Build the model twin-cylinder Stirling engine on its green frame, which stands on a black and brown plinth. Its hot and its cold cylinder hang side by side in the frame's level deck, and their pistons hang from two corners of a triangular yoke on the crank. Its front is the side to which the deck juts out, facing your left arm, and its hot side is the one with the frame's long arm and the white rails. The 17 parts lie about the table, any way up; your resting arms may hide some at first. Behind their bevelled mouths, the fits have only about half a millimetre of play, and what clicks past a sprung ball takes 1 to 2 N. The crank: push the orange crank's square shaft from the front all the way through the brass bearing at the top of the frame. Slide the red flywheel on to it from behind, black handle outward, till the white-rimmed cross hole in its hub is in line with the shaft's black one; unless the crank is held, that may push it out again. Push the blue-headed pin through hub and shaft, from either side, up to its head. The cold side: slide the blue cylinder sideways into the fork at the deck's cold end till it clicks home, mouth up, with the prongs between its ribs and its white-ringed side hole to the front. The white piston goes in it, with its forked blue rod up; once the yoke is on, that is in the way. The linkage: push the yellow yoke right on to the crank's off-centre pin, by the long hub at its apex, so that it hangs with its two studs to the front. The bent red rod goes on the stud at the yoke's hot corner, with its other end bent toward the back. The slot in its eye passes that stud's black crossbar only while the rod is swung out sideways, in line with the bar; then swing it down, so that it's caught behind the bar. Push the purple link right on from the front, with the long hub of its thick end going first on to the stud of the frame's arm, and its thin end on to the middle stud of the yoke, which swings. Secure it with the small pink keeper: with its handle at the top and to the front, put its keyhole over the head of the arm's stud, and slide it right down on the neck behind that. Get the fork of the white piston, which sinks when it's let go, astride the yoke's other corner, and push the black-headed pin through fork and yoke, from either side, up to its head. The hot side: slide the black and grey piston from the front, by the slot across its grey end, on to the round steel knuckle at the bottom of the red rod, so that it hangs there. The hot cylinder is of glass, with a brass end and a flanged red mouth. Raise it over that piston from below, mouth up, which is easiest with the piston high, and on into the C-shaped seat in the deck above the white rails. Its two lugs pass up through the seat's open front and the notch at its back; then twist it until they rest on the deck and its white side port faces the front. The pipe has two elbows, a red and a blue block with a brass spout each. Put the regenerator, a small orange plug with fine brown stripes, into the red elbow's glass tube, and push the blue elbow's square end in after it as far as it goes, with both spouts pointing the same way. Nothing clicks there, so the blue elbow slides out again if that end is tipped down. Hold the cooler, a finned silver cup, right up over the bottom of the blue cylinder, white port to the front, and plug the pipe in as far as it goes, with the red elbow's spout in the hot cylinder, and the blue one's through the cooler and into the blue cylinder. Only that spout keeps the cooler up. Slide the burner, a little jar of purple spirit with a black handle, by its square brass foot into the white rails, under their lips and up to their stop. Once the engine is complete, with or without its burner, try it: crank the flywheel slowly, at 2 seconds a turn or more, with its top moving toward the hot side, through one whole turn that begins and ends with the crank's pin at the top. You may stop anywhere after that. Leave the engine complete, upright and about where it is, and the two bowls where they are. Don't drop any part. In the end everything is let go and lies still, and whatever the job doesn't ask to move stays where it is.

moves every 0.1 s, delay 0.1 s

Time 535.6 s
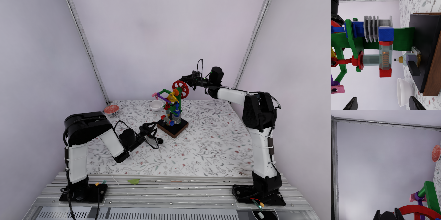C540 R522579424404489525492599510015 L484636374566503575499600497057

R486526513
R489529510
R491531509
R495532505
